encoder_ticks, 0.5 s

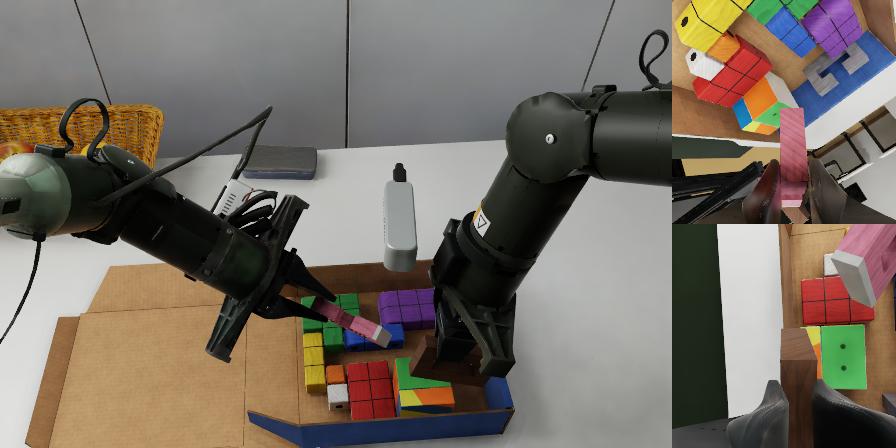R joints 38 93 -60 19 59 -59, 196 -68 167, -16 29 -95, 99 -2 -17, 14. L joints -22 99 -53 -62 53 -27, 258 44 147, -7 -72 -69, 76 -49 43, 14. Camera -85 41 652, 66 -3 -75, -5 -100 0
2476,3107,1368,2267,2715,1380,14,1793,3170,1449,1341,2649,1746,14

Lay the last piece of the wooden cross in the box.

2446,3236,1225,2073,2748,1870,0,1707,3174,1441,1420,2498,1266,0
